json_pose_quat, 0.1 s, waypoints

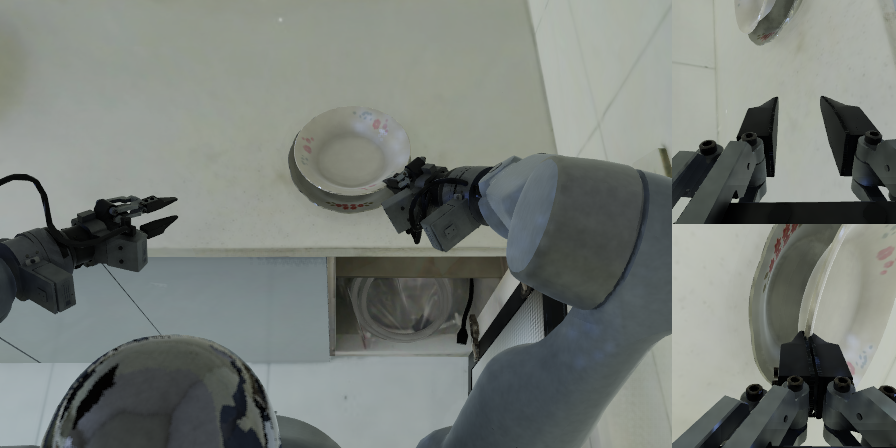R 498 -174 474, 51 47 -72, 53 48 70, 3. L 417 149 521, 63 -60 -50, -57 8 -82, 30. Camera -17 -101 1327, 46 1 -89, 2 -100 0
{"right": {"position": [0.498, -0.174, 0.474], "rotation": [0.152, 0.372, 0.848, 0.345], "gripper": 0.003}, "left": {"position": [0.417, 0.149, 0.521], "rotation": [0.115, -0.472, 0.727, -0.486], "gripper": 0.030}}

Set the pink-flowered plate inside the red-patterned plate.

{"right": {"position": [0.503, -0.170, 0.478], "rotation": [0.156, 0.369, 0.845, 0.354], "gripper": 0.000}, "left": {"position": [0.418, 0.149, 0.521], "rotation": [0.113, -0.468, 0.729, -0.487]}}
